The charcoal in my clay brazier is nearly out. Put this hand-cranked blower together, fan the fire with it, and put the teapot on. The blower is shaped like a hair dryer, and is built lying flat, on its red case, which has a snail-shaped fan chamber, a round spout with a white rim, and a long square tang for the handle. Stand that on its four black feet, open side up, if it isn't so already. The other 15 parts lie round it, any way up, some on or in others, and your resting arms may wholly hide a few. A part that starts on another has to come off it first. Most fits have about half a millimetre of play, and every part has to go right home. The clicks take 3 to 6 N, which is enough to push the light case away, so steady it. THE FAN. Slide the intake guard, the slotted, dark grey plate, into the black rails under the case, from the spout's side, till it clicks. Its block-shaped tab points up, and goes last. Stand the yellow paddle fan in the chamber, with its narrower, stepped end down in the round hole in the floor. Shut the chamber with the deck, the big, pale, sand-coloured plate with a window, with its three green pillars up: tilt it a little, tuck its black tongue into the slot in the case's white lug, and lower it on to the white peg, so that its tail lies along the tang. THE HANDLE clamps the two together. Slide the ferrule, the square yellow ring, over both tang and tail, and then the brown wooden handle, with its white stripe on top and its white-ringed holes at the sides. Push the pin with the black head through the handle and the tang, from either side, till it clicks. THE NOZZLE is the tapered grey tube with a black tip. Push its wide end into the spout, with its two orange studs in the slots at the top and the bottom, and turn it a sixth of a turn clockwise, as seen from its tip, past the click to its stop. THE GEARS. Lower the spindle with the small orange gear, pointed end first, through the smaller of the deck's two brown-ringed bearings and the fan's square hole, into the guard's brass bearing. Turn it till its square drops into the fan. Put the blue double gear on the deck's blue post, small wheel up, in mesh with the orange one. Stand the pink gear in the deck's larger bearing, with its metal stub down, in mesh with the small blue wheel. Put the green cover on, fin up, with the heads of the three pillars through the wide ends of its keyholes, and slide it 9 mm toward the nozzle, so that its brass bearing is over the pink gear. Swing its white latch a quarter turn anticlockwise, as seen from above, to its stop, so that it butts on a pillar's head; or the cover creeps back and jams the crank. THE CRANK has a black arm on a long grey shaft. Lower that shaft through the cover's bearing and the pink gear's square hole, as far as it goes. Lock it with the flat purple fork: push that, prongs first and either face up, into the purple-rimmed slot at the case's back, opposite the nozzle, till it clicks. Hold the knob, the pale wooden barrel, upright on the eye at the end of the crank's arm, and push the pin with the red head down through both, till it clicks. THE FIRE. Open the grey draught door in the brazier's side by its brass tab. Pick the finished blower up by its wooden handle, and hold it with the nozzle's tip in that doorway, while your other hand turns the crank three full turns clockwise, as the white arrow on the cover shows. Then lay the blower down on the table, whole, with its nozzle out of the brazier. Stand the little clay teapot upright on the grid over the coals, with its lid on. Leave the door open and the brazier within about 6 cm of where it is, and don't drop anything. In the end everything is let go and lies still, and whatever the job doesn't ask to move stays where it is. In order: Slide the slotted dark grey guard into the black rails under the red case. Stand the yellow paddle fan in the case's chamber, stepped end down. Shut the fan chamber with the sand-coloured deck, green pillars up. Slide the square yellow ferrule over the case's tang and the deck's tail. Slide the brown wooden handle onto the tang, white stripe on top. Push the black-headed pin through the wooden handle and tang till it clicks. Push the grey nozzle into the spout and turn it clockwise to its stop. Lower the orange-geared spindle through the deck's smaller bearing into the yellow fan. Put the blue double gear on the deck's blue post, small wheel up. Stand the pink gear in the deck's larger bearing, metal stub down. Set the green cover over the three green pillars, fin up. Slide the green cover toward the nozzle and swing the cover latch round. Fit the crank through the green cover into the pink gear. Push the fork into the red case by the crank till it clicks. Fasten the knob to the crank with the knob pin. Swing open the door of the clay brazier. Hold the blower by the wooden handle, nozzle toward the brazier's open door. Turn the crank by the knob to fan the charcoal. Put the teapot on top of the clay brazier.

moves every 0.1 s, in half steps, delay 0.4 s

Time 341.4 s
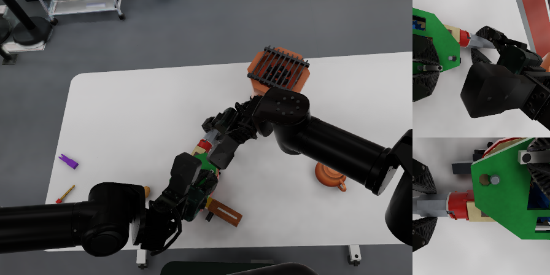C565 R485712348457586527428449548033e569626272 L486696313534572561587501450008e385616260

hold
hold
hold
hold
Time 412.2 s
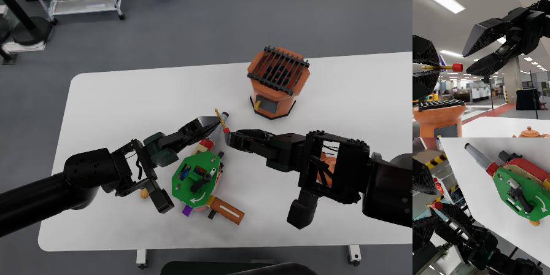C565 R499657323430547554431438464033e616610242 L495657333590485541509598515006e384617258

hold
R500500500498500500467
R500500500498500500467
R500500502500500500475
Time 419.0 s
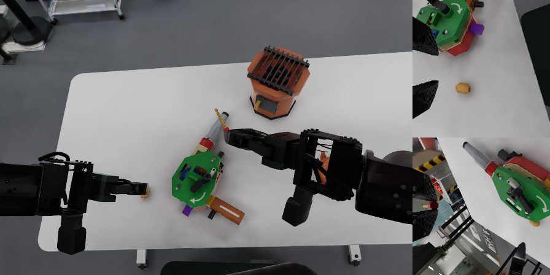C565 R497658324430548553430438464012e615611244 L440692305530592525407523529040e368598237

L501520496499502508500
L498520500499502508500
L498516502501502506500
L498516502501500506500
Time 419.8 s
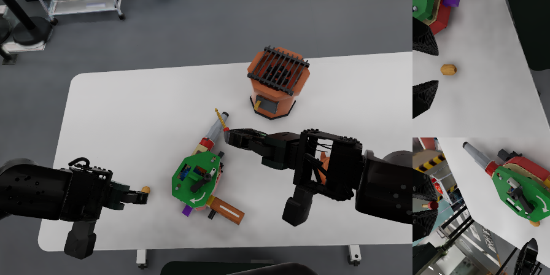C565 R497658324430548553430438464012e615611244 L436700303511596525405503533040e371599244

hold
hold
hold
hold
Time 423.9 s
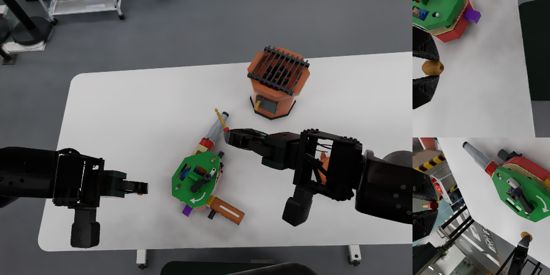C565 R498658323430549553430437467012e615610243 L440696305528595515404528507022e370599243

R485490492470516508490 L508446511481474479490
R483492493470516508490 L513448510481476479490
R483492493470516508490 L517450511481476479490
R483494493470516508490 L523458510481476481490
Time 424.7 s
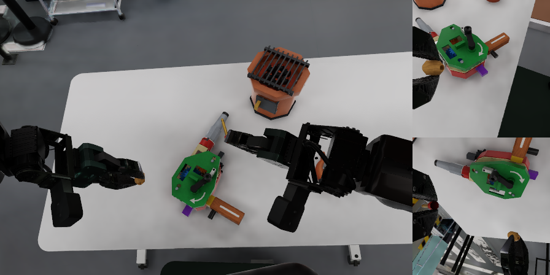C565 R497656318437563545434426512012e614610246 L447675306554584505423552463022e369597238

R485494494470516508490 L546486501475480480490
R485496492469516507490 L544494501474480482490
R485496492469518507490 L546496501474480482490
R485496494469518507490 L548498501473482480490
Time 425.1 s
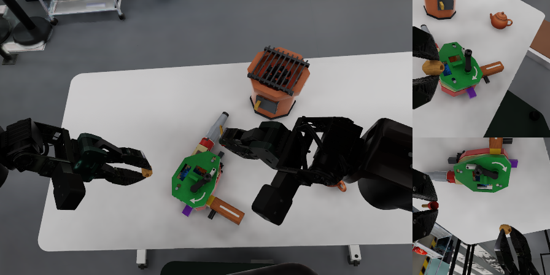C565 R495656316438569537441428537012e611612249 L454669307565576502439554442022e369597239

R483496491468516509490 L548500501473482480490
R483496493470516510490 L544506505472480482490
R487498494469518507490 L544506503472480482490
R485496492469518507490 L544508503472482482490
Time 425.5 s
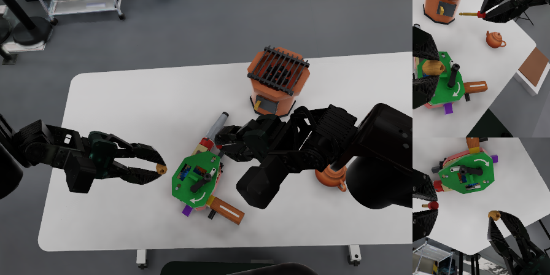C565 R492655314439574528451436560012e607613253 L464667307575566498456548424022e370599242

R485496492469516507490 L542510502472482482490
R485496492469516507490 L540514502472480482490
R485496494469518507490 L540518502472482482490
R485496494468518509490 L534526501473482480490
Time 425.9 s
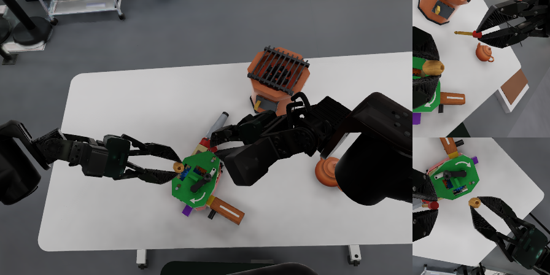C565 R490655312437576519463450578012e603615257 L473667307584554497473537411022e372601245

R485498492468516509490 L530532503473482480490
R487500494469516507490 L522540501471482479490
R485502494469518507490 L518542503473482480490
R489504494470516508490 L510546502480488487490
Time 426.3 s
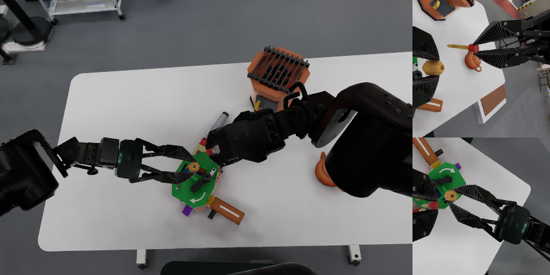C565 R487655311435576510474465590012e599617260 L480669308590543499488523403022e374605248

R492506497477512507490 L504540501489494492490
R494506501481510505490 L504528503493494495490
R494504499487508504490 L502520502494496497490
R496508499493504503490 L502508502
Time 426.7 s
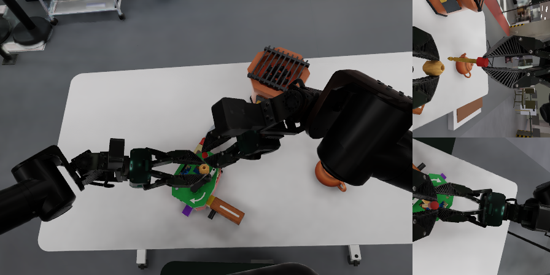C565 R485655308432573500488488599012e594621262 L485677308596529503503503400022e377612251

R498512500496502501490 L499500504
R496516497 L499498504
R496516497496502501490 L499498504
R496518497 L499500504
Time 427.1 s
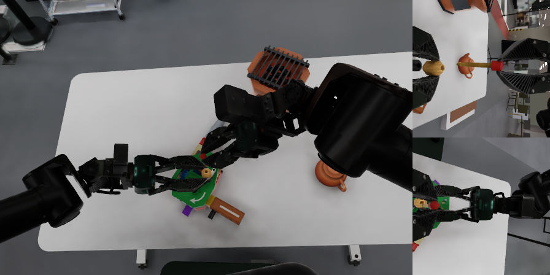C565 R484657309430571498493497600012e592624262 L486682308596526504505499400022e379615253

R496514497
R496508497
R496504497
hold
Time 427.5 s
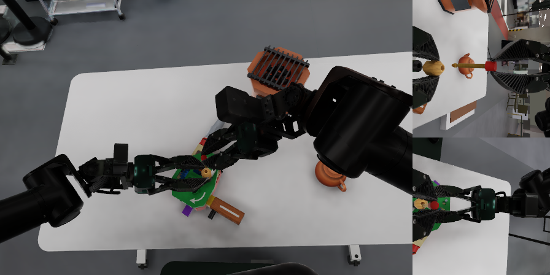C565 R484659309429571497495499600012e592625261 L485682308596526505505499400022e379615253

hold
R498502498
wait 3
L500504502
L498508502
L497510504500500498490
L497510504
R498506500 L498510502
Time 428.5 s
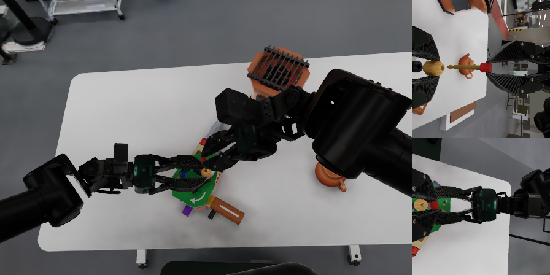C565 R484660308429571497495499600012e592626261 L486682308596526505505499400022e380616253

R496512499 L498508502
R498512500 L500504500
R498512500
R498512502
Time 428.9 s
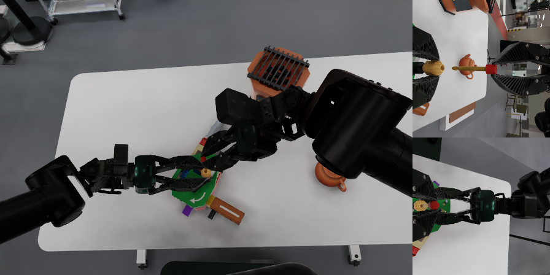C565 R484660308429571497495499600012e592626261 L485684308597525505505499400022e380617253

R498510500
R498504500
hold
hold
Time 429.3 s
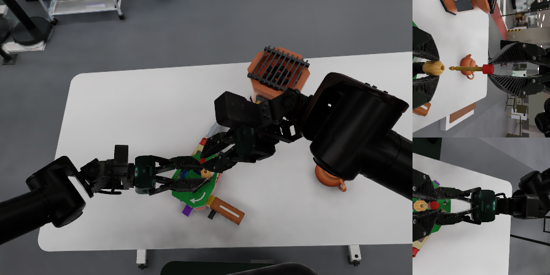C565 R483663308429571497495499600012e592627260 L485684309597525505505499400022e381617254

hold
hold
R500500502498500500490
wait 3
R500506500
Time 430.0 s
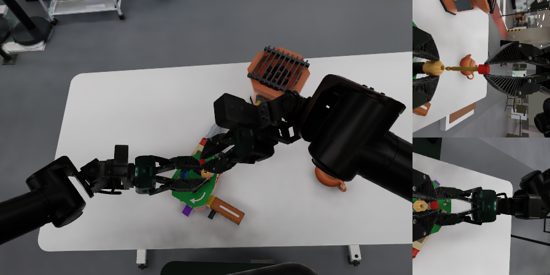C565 R483664308429571496495500600012e591627260 L485684309597525505505499400022e381617254

R500512500
R500514500
R502516500
R502516502
R502518500
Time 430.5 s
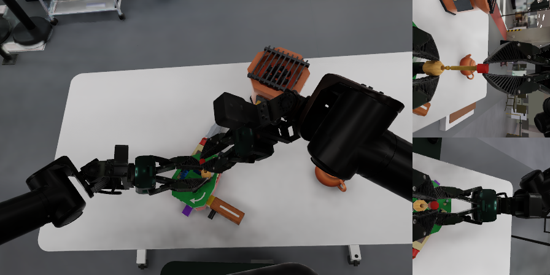C565 R483664309429571496494500600012e591627260 L485684309597525505505499400022e381617254

R502516500
R502518500
R502518500
R502516500
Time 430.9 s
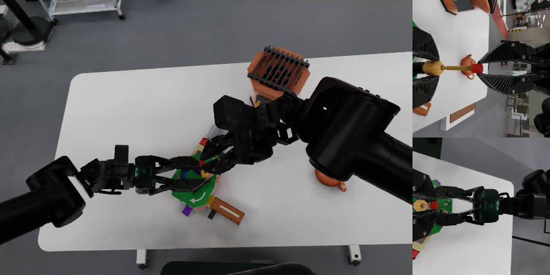C565 R483667309429571496494500600012e591628260 L485685309597526505505499400022e381617254

R502516500
R502516500
R502516500
R502512500
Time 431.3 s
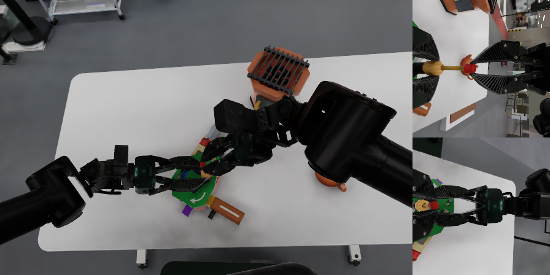C565 R483670309429571496494500600012e591629259 L485684309597526505505499400022e381617254

R500506500
hold
hold
hold
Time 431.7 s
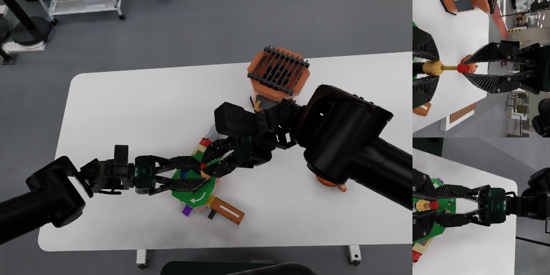C565 R483672309429571496494500600012e591630259 L485684309597526505505499400022e381617254

hold
L500500500500500500514
L500500500500500500512
L500500500500500500510
L498502502500500500505
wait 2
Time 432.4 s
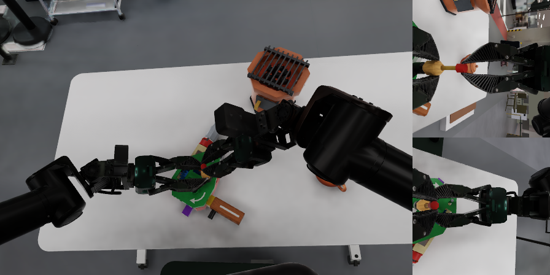C565 R483672309429571496494500600012e591630259 L485684308597525505505499400029e381617254

hold
R502502500
R502504500
R502508500
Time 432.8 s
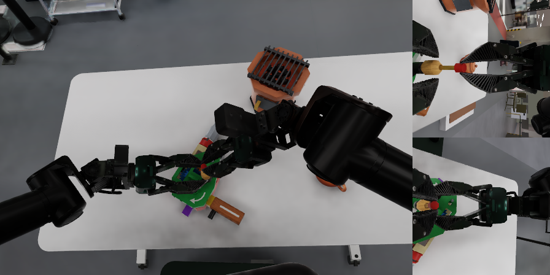C565 R483672309429571496495500600012e591630258 L485684309597525504505500400033e381617254

R502510500
R502512500
R502512500
R502514500
R502514500
R502516498
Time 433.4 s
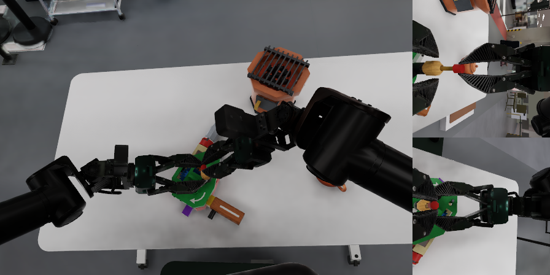C565 R483673308429571496494500600012e591630258 L485684309597525505505499400033e381618254

R502516498
R502512498
R502512498
R502516498
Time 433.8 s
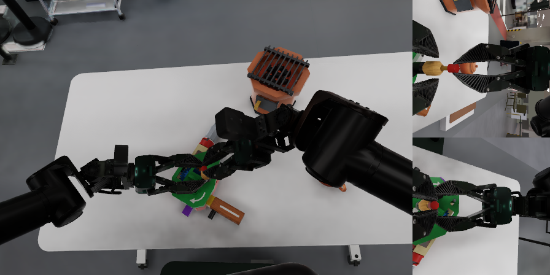C565 R483676309429571496494500600012e591631257 L485684309597525505505499400033e381618254

R502516498
R503516496
R505514497
R505512495
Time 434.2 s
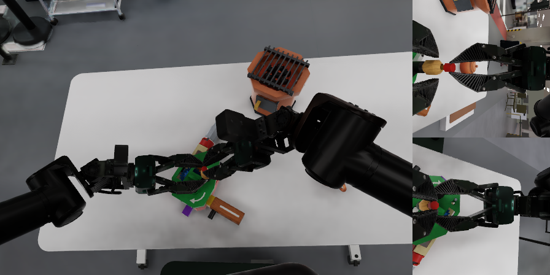C565 R483678309429570496495500600012e591632257 L485684309597525505505499400033e381618254

R505510495
R505510495
R505510495
R505510495
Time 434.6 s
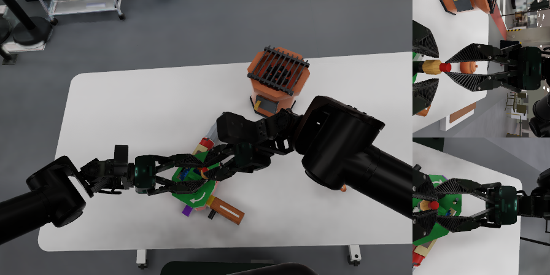C565 R483679309429570496494499600012e591632256 L485684309597525505505499400033e381618254

R505510495
R505510495
R505510495
R503504496
R500498498
R500500498498500498514
R500500498498500498508
R500500498500500500506
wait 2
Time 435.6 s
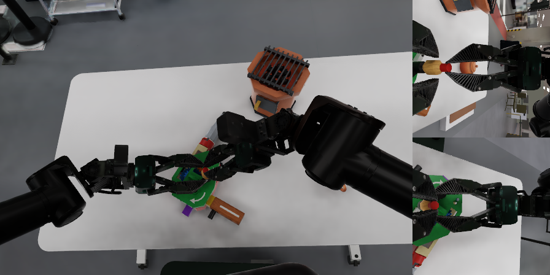C565 R483679309429570496495500600013e591632256 L485684309597525505505499400033e381618254

hold
hold
R510488502 L488496498
R518480503 L478492499
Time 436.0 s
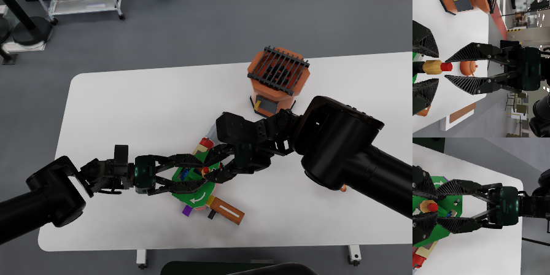C565 R483679308429571496495500600019e592632256 L485684309597525505505499400033e381617253

R516484502 L482494501
R512484502 L486492500
R512484500 L484488500
R514482502 L482488501
R512484502 L486488502
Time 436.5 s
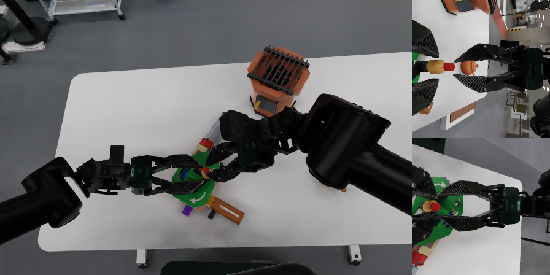C565 R485677309429571496495500600019e593631256 L482684308597526505505499400033e380617252

R510486502 L488490500
R510486502 L486490500
R510486502 L486490500
R508488501 L490490500
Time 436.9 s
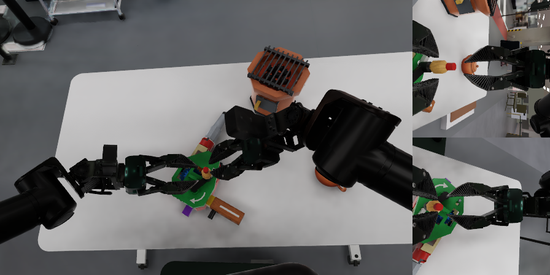C565 R487674309429571496495500600019e595630256 L479683308597525504505499400033e378616251

R504494501 L496492501
L500496500
hold
hold
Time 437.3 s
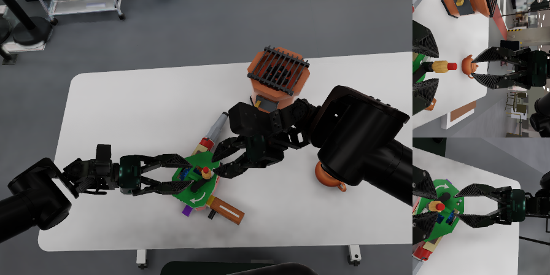C565 R489672309429571496495500600019e596629256 L476681308597525504505499400033e377615250

R515480508503498496500
R528462516507496495500
R532474539518490491500
R531500551526484486500
R529520551525482480508
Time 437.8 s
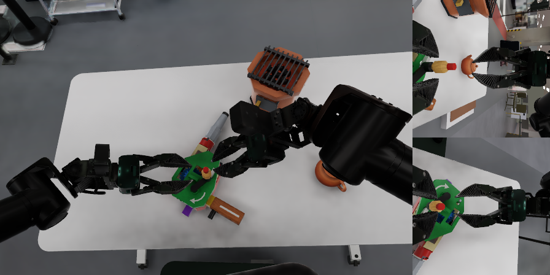C565 R490671309430571496494500600019e596627256 L476681308597525504505499400033e377614250

R527524547524482477508
R521520546522480477507
R518520541520478477500
R518520541520480475500
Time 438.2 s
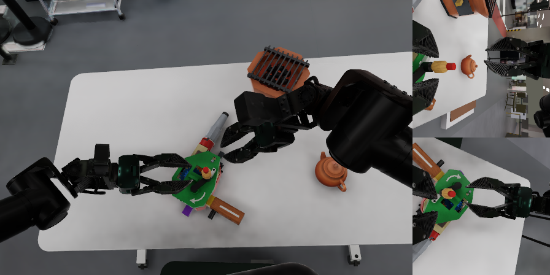C565 R496668317436577500486487598020e597622258 L476681308597525504505499400033e377614250

R520520542520482475500
R516518539518480474500
R519518537516480472500
R517518537517482470500
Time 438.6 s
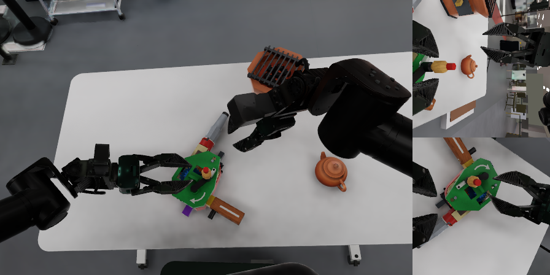C565 R502672327451587506467475591026e595617264 L476681308597525504505499400033e377614250

R517516535517482470500
R515516533517482470500
R515516535515484470500
R515516533513484470500
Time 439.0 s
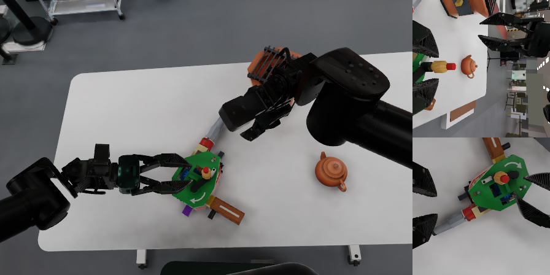C565 R506675335467594513450472582026e590612269 L476681308597525504505499400033e377614250

R515516533515484470500
R517516531515484468500
R516516529513484466500
R514514530513486466500
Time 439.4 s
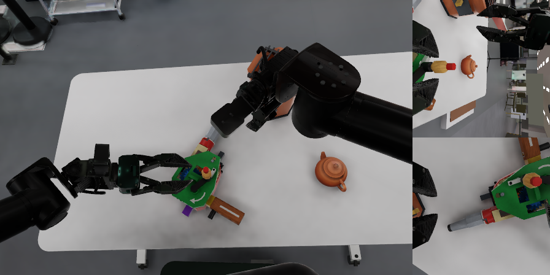C565 R509678342486597520435475572026e584608273 L476681308597525504505499400033e377614250

R514516530513488468500
R514518526513488466500
R514518524511488467500
R508514513507492479500
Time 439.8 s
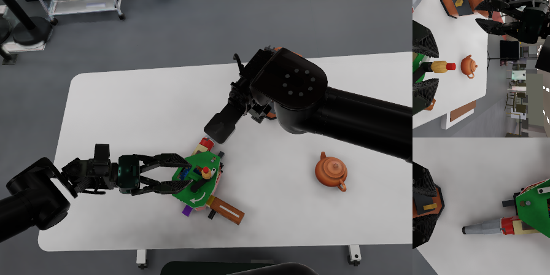C565 R512680348503596529425483564026e578606277 L476681308597525504505499400033e377614250

R508514511504496488500
R507516509503498492500
R505516509503498492500
R503516507501498494500
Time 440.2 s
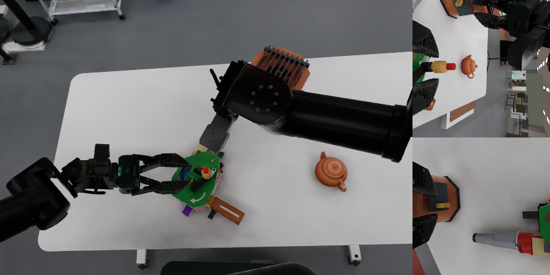C565 R515683354521590538417496556026e570604279 L476681308597525504505499400033e377614250

R503516507501498494500
R503514507503498494500
R501516506503496494500
R500512502
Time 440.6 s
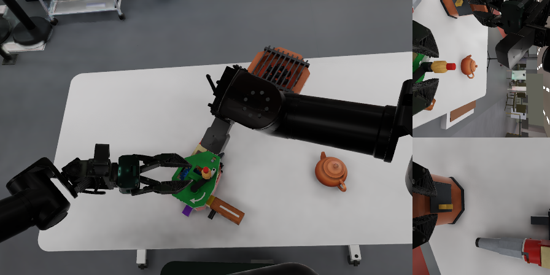C565 R517686356525588540417499556026e567605280 L476681308597525504505499400033e377614250

R500506500
R498504500
R498504500
R498504500
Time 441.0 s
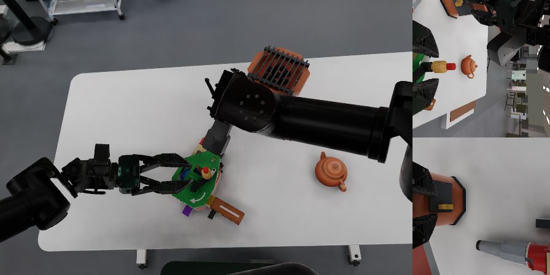C565 R518688357528587542416500555026e566606280 L476681308597525504505499400033e377614250

R496504497
hold
hold
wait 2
R505518509
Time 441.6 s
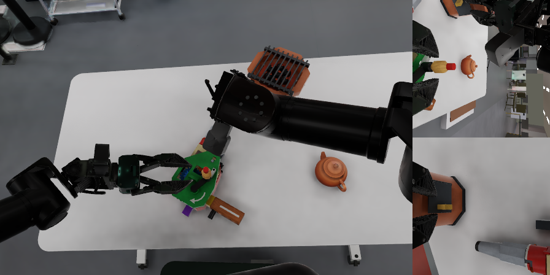C565 R518688357528587542416500554026e565606280 L476681308597525504505499400033e377614250

R507534517
R512536516
R510528512
R508522511
R509520509
R507518507
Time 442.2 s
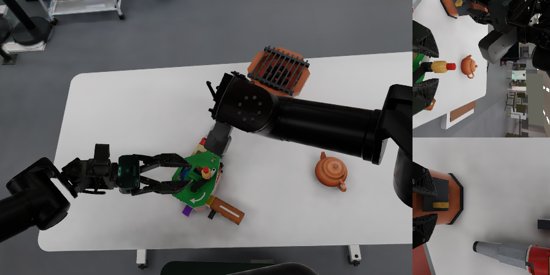C565 R518693359527587542416500554026e564608280 L476681308597525504505499400033e377614250

R507516507
R505510505
R505508505
R503510505
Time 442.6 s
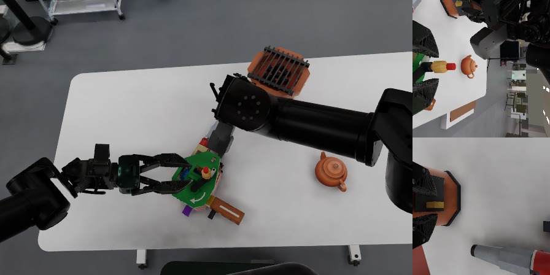C565 R519697361527587542416500554026e562610280 L476681308597525504505499400033e377614250

R505512505
R506508503
R504504503e503510496
R500500500500500500473e503510496
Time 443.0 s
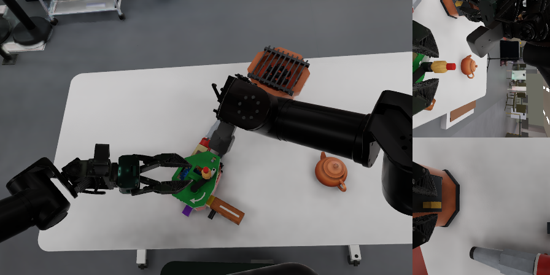C565 R520699362527587542416500554026e561611280 L476681308597525504505499400033e377614250

R500500498500502502473
R502498500500502502480
R504498503500500502491
R504498503500500500491
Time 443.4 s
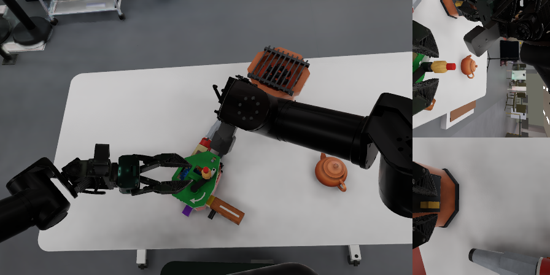C565 R520700363527586542416501554021e560612279 L476681308597525504505499400033e377614250

R502500502500500500491
R502500502
hold
hold
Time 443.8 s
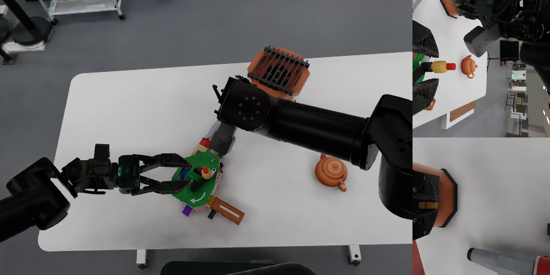C565 R520700363527587542416500554010e562612279 L476681308597525504505499400033e377614250

hold
R501500494500486500491
R500500488500470500491
R500498484500462500491
R501498482500462500491
R503498482500462500491
R503498482500462500491
R505498483500464500491
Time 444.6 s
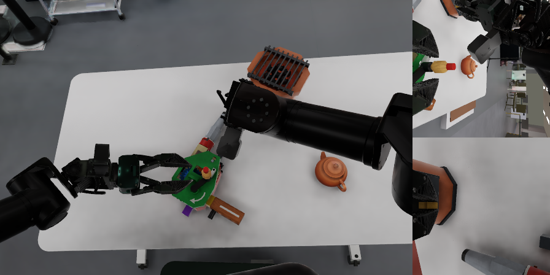C565 R520700361519587546408500539010e567610278 L476681308597525504505499400033e377614250

R505498483500464500491
R507498483500462500491
R507498483500462500491
R508498485500464500491
